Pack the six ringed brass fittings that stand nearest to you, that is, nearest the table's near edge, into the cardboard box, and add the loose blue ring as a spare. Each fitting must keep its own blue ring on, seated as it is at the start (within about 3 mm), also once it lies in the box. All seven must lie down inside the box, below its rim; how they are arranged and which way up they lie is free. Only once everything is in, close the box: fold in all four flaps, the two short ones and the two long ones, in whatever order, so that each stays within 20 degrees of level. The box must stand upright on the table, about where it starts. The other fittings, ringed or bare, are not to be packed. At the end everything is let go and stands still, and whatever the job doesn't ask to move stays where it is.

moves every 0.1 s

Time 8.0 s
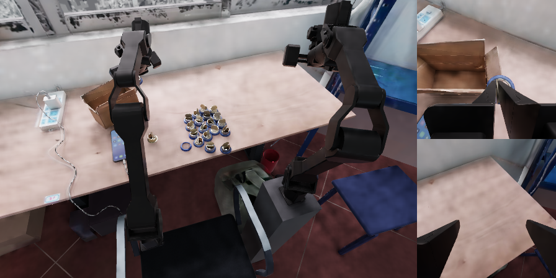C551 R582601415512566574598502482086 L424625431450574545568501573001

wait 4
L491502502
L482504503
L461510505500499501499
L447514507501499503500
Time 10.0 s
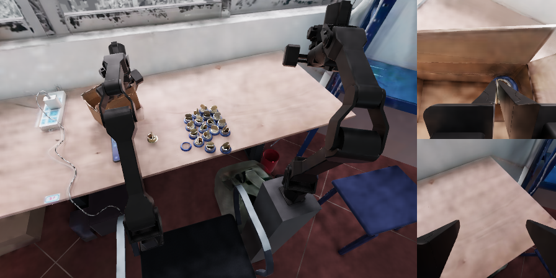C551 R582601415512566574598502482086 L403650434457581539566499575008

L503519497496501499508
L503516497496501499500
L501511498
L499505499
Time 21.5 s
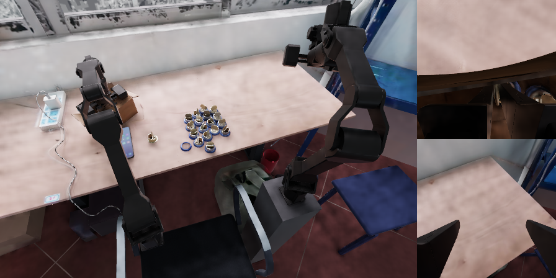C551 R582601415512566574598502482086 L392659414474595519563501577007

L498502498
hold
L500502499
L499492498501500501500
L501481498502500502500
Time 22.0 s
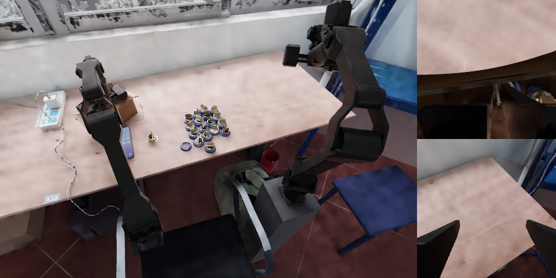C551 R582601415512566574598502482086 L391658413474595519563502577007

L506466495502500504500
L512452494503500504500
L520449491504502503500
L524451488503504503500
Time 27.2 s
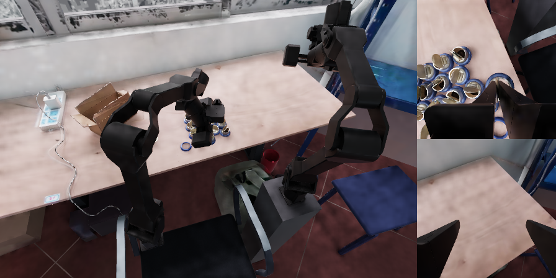C551 R582601415512566574598502482086 L502646374539591513499514401001

L469474522499469502499
L454483532498455501499
L447484537499447501499
L443485540500444499499
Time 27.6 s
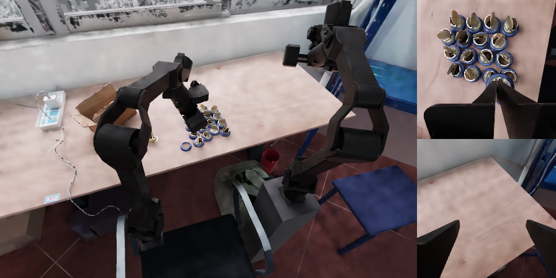C551 R582601415512566574598502482086 L484640386521593531558514419001

L443484540502444498499
L443484540504446497499
L443484540505446497499
L442484540507447497499
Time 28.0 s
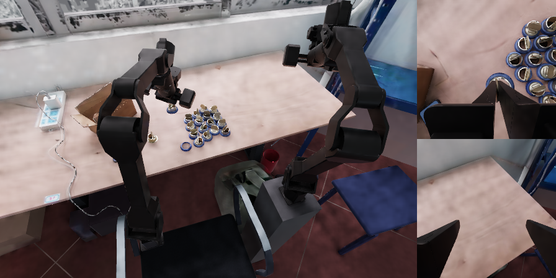C551 R582601415512566574598502482086 L461634403493591542597516482001

L444484539509449496499
L444485539511450496499
L442486539513450496499
L447491535514456497499
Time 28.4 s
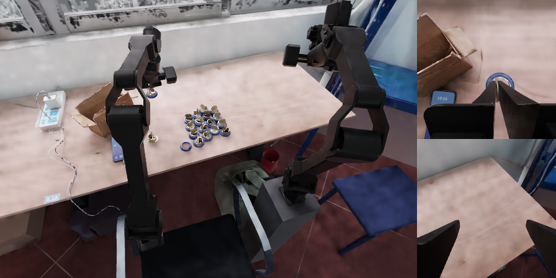C551 R582601415512566574598502482086 L439630419465584541586511550001

L453493532514461497499
L467496523511474498499
L479496514510484500499
L491498506505493500499
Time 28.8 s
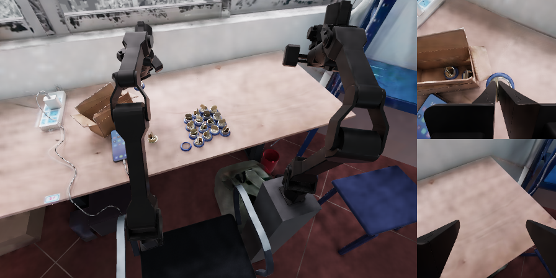C551 R582601415512566574598502482086 L426629428452579539564502577001

L498500503502497500499
hold
hold
hold
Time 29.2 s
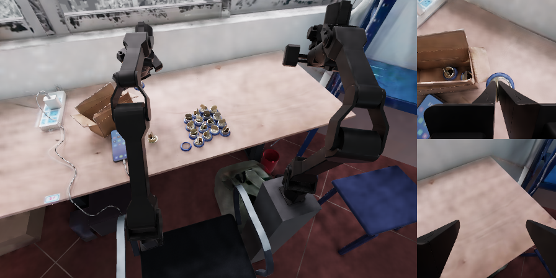C551 R582601415512566574598502482086 L426629428451579538563501578001

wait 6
L491500496499500500499
L482501492498499499499
L463503484497496498499
L449503478497494497499
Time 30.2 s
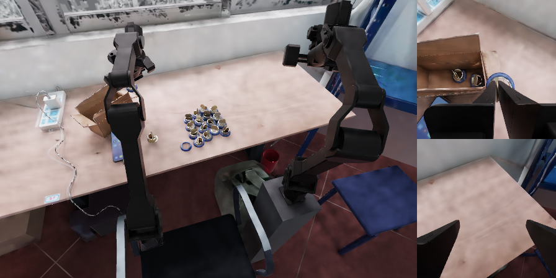C551 R582601415512566574598502482086 L417630424452580535560502580001

L443506475495494496499
L441506475495494496499
L456518482495496494499
L469529488495498492499
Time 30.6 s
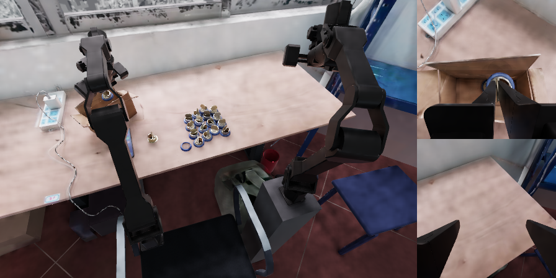C551 R582601415512566574598502482086 L396634415455586526554503584001

L486542495494500491499
L494548500494500490499
L499544501494500492499
L500535502496500493499
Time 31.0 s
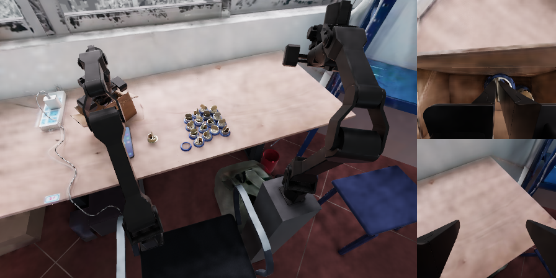C551 R582601415512566574598502482086 L393649414465592519554503584002

L500525501497500496499
L500526500497500496499
L501521500497500497499
L502521499497500496499
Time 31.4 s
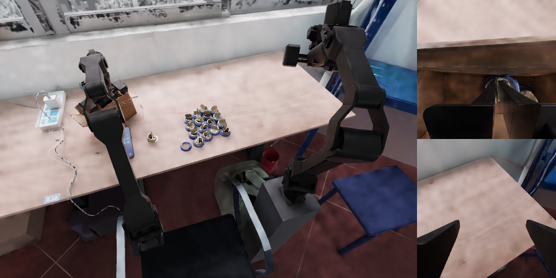C551 R582601415512566574598502482086 L393654414468593519554502584002

L501519499497500497514
L501517498497500498508
L501515498497500498507
L501514496497500499493
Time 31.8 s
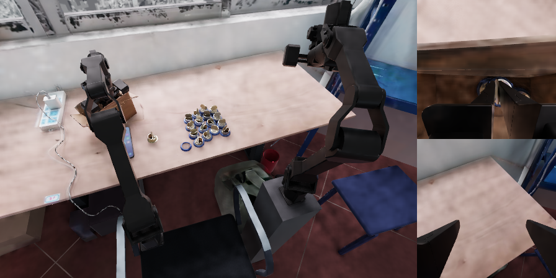C551 R582601415512566574598502482086 L394655416469593520555500584008

L499513495497499499506
L500513495497500499500
L499513496497500499500
L500513495496500498500
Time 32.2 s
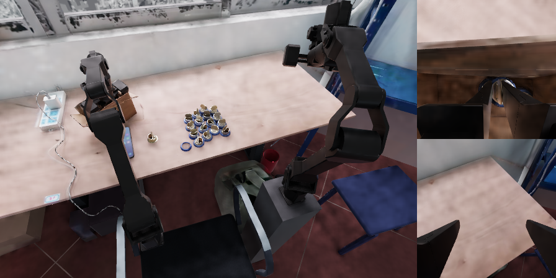C551 R582601415512566574598502482086 L394655416469593521554499584009

L501512496497499498500
L499512495497499499500
L500513495497499499500
L501513496497500498500
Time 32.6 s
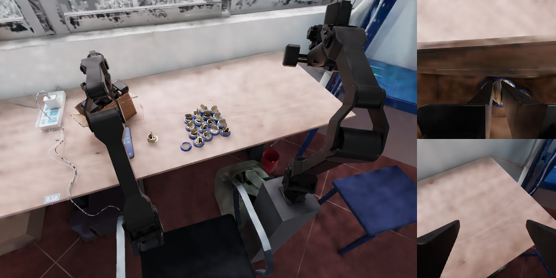C551 R582601415512566574598502482086 L394655416469593521554499584008

L500513496496500498500
L499511496497500499500
L499512495497499499500
L500513495497499499500
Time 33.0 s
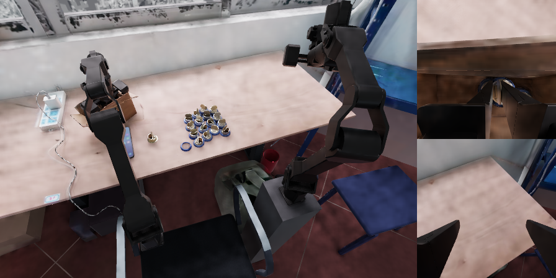C551 R582601415512566574598502482086 L394655416469593521554499584008

L500512496497500499500
L500512495497500498500
L501512496497500498500
L500513496496499499500
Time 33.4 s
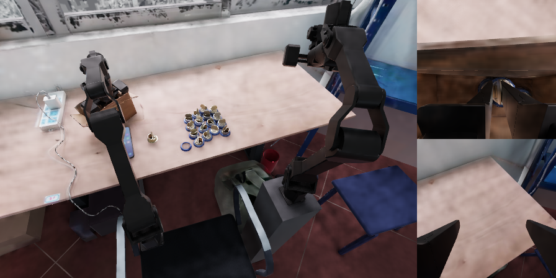C551 R582601415512566574598502482086 L394655416469593521554499584008

L500512495496499499500
L500513495497500499500
L502504493497500499500
L503493490497499501500
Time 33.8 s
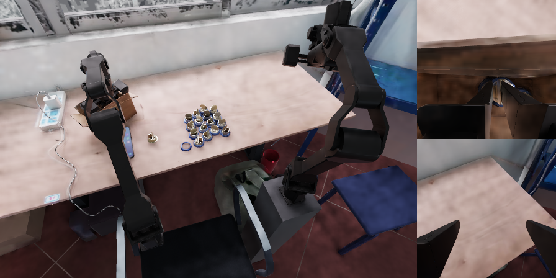C551 R582601415512566574598502482086 L394655415469593520554500584009

L508484487496499501500
L514477485496499500500
L517473487
L517474489500500498500
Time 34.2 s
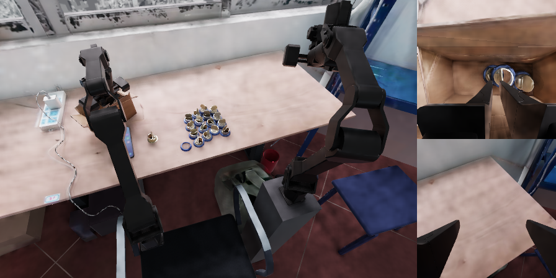C551 R582601415512566574598502482086 L398648410468594514553505585009

L518486490498500496500
L519496490496500494500
L518500490496500494500
L519500490496500493500
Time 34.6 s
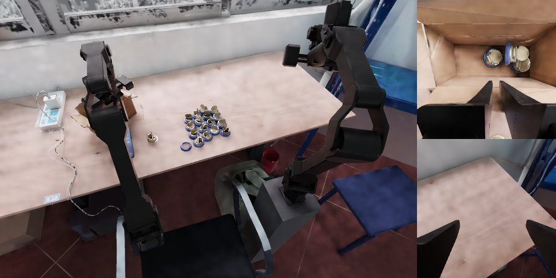C551 R582601415512566574598502482086 L406644405475596509553506584009

L519497491496500494500
L520494493497500496500
L524492494498502498500
L525492495500503500500
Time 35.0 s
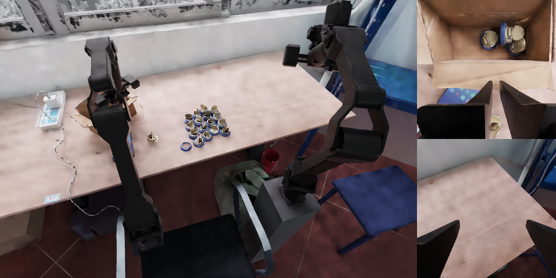C551 R582601415512566574598502482086 L414641402480598506555506584009

L538495490500509501500
L550498484499514502500
L559501481499519503522
L563504480499521504522
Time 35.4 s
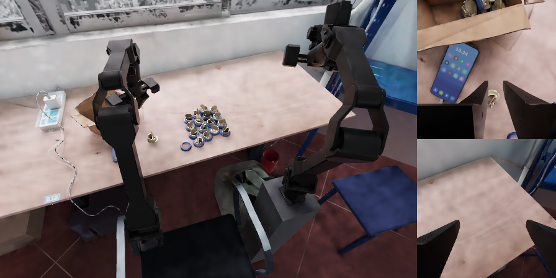C551 R582601415512566574598502482086 L434639396479597510570508571027

L564508479500522504512
L565510479500523504500
L563512479500524504500
L562511480500525504500
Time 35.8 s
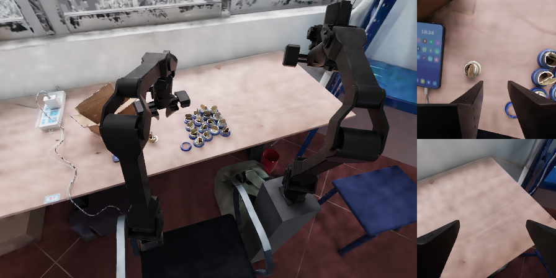C551 R582601415512566574598502482086 L460642388478596518589512544030

L563512480500526503500
L564511480501526503500
L558516482502523503500
L551520483501521504500
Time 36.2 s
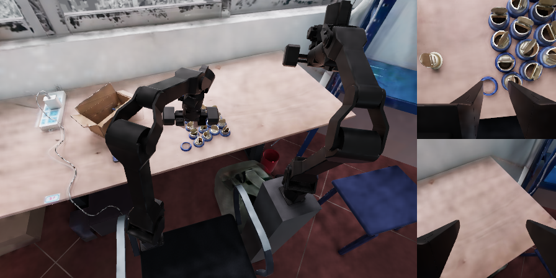C551 R582601415512566574598502482086 L484648380482595527598515512030

L533519489501514503500
L520515494501509501500
L507509498500503500500
L502504499
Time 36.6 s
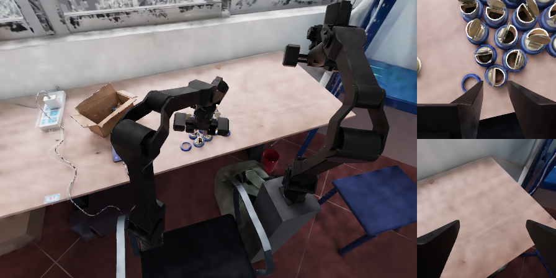C551 R582601415512566574598502482086 L491653378483594529598517501030

hold
hold
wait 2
L499508503501502500492
L497515506502504501492
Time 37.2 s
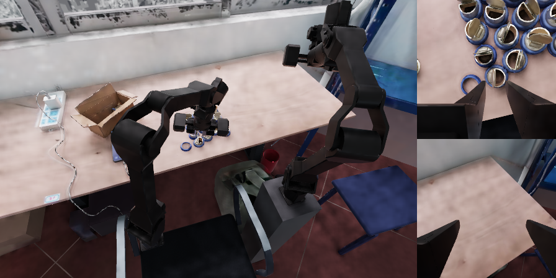C551 R582601415512566574598502482086 L490655378483594530598517500021

L495519507502504501500
L496518508502504501500
L497511505501502501476
L499504501500501500481
